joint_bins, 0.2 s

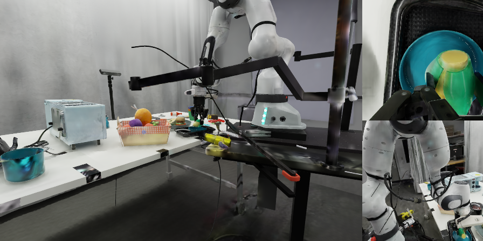R joints -28 23 5 -149 -10 172 -75, 390 -142 68, -1 1 -100, -89 46 1, 46. Camera -40 1002 310, 43 -89 -19, -90 -43 0

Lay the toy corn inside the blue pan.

130 133 126 129 128 132 128 18
